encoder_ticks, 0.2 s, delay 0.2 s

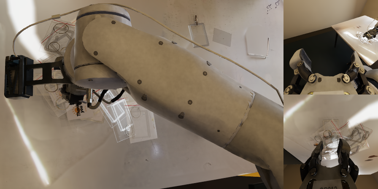R joints 17 -66 -31 -87 4 -30 66, 449 -99 42, 3 6 -100, 100 -1 3, 47. L joints 100 -57 -151 -122 0 -31 -81, 355 434 306, 88 -40 -26, -41 -91 1, 126. Camera 298 2 708, 18 -35 -92, -6 -94 35
2245,1299,1694,1058,2094,1705,2795,47,3189,1404,328,662,2048,1699,1132,126

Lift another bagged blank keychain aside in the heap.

2234,1168,1705,1231,2281,1888,2926,35,3189,1404,328,662,2048,1699,1132,126
